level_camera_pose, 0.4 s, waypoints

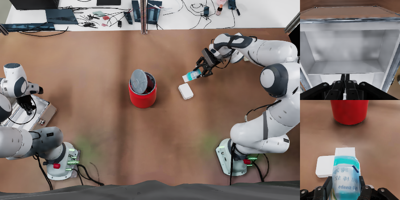R 328 1112 680, -59 78 -20, -33 -1 94, 53. L -739 1132 399, -16 90 -41, 91 -2 -42, 3. Camera 1245, 1 92 40, 100 -1 0
R582778420441578480467499594053 L315783350484590459591498458003

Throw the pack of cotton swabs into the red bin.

R560760415458589484462499592013 L315783349483590460591498458000
